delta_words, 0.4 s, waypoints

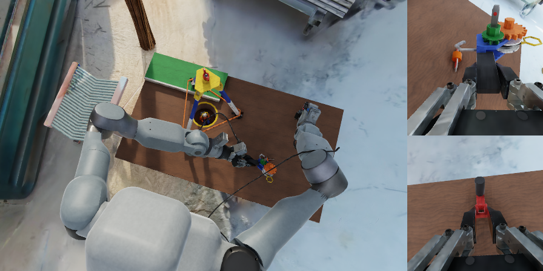R 487 1354 454, 24 76 61, 93 -1 -36, 16. L 220 1283 190, 83 52 -19, 6 -41 -91, 24. Camera 1541, 0 97 24, 100 0 0

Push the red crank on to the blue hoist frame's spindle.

R left 84 up 89 near 95 tipnear 5 ccw 2 tipleft 5 close 16 L tipaway 0 close 24
